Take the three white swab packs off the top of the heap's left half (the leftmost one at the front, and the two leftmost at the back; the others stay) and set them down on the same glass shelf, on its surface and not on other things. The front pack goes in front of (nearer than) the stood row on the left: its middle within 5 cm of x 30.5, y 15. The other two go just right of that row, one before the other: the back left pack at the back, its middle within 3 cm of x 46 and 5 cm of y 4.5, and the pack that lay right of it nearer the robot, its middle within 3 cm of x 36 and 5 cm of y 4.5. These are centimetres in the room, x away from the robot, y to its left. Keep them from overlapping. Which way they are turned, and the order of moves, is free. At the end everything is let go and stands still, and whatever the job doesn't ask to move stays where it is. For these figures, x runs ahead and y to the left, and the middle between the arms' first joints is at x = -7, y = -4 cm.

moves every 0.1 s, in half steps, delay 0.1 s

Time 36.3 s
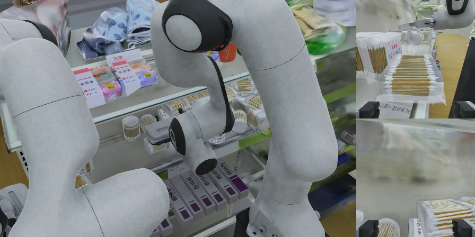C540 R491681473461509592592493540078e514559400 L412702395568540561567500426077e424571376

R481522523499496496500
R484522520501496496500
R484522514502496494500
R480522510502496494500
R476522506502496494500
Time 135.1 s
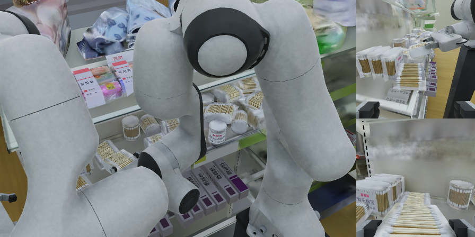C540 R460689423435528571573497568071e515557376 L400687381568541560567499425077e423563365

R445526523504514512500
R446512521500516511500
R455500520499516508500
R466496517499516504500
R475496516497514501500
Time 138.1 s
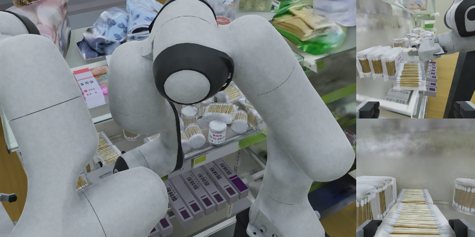C540 R448694432446522581583499556071e504568376 L400687381568541560567499425077e423563365

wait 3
R503498492
R507500486
R507500486
R509506486
R511510487
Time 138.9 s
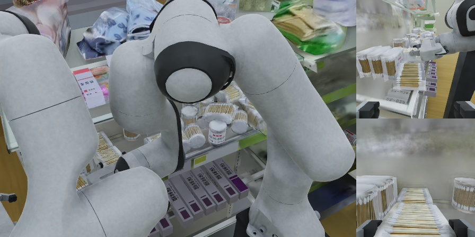C540 R449694431445522581583499556071e505567376 L400687381568541560567499425077e423563365

R511514487
R510520489
R510524489
R510526491
R509528493
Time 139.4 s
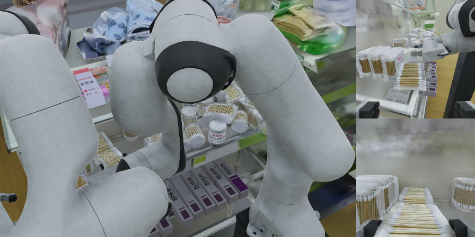C540 R449694429444522580582499557071e505567376 L400687381568541560567499425077e423563365

R508530495
R508530496
R508530496
R508530496
R508530496
R508528496
R505528498
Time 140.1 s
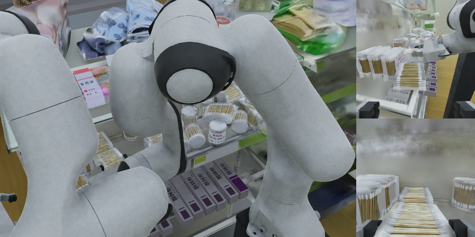C540 R450695429444521580582498557071e504568376 L400687381568541560567499425077e423563365

R504526499
R504526499
R504524499
R502524501497504501514
R502522501497504501508
R501522503497504501506
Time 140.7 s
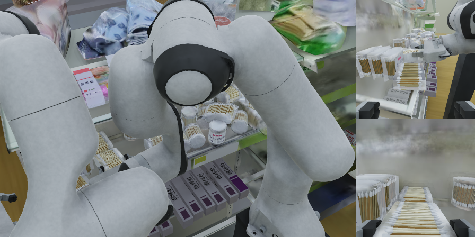C540 R450696429444521580582499557074e504569375 L400687381568541560567499425077e423563365

R495512502
R489502502
R489496502
R489494500
R489494500
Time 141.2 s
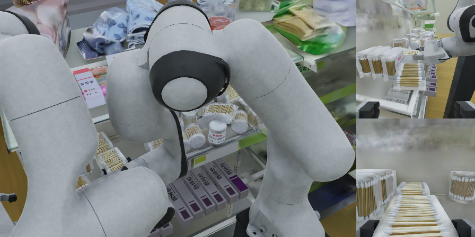C540 R451698429445522581583499556076e502571375 L400687381568541560567499425077e423563365

R493496502
R497498503
R499498504
hold
hold
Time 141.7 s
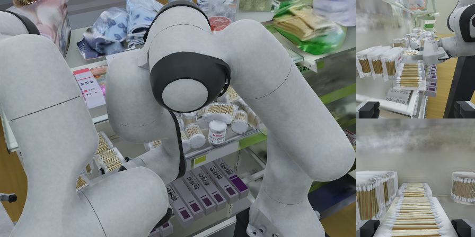C540 R450698429445521581583500556076e502570374 L400687381568541560567499425077e423563365

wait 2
R503488499
R503476497
R506456494
R510438491
R525418496
R542404502
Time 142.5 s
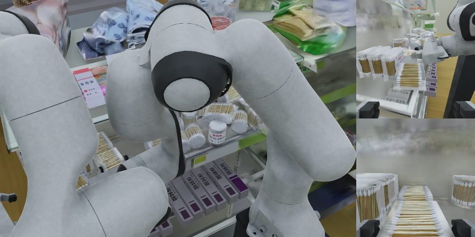C540 R449695429445520581583499556076e504569374 L400687381568541560567499425077e423563365

R553414506
R557430508
R551448506
R542462502
R533470502498492499500
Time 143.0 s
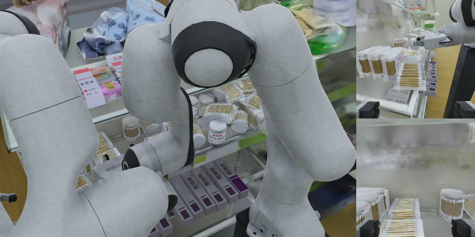C540 R456685432448520583585500553076e512560376 L400687381568541560567499425077e423563365

R527474501498492499500
R525474503500492500500
R523472502500492500500
R521472501499492502500
R516472497499492502500
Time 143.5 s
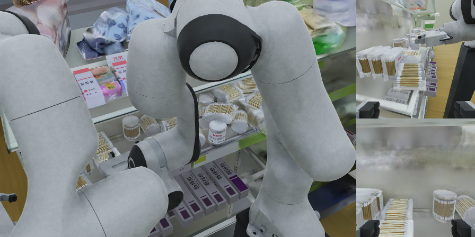C540 R460684433449521583585498553076e514558377 L400687381568541560567499425077e423563365

R512474496499490502500
R511476493499490502500
R508478495499490502500
R508478495499492502500
R508478495499492502500
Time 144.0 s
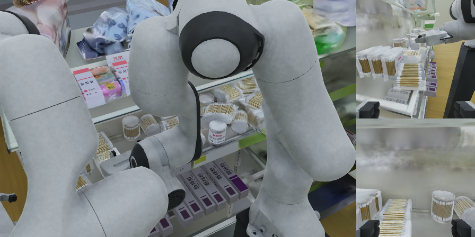C540 R460683433448521583584498554076e515557377 L400687381568541560567499425077e423563365

R508478496499494502500
R507482498
R504488499
R503496503
R499502504
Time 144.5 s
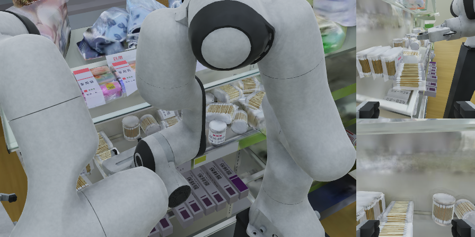C540 R461680432445521581583500556076e518554378 L400687381568541560567499425077e423563365

R497506503
R496508501
R496508501
R494508498
R496506501
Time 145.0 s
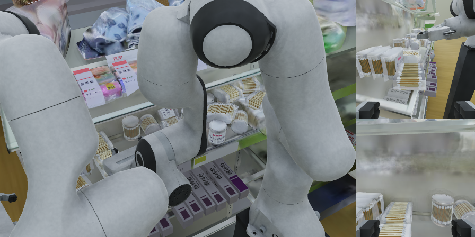C540 R462680433445521581583500556076e519554379 L400687381568541560567499425077e423563365

R496506501
R495506502
R497506503
R495506502
R497506501
R497504501
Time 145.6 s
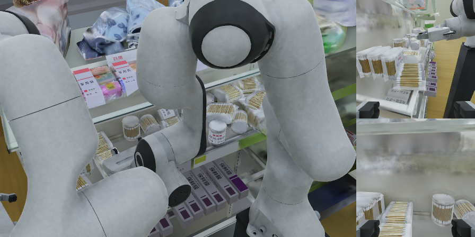C540 R461680433445521581583499556076e518554379 L400687381568541560567499425077e423563365

hold
hold
hold
hold
hold
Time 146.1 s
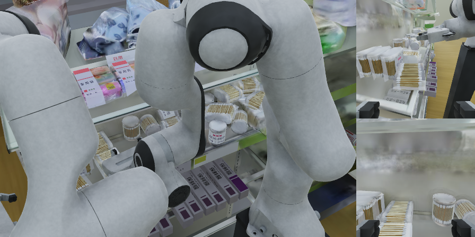C540 R461681433445521581583499556076e517555379 L400687381568541560567499425077e423563365

hold
hold
hold
hold
hold
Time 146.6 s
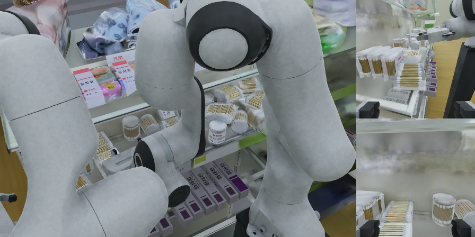C540 R461681433445521581583499556076e517555379 L400687381568541560567499425077e423563365

hold
hold
hold
hold
hold
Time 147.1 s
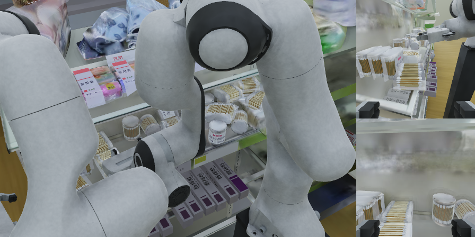C540 R461681433445521581583499556076e517555379 L400687381568541560567499425077e423563365

done
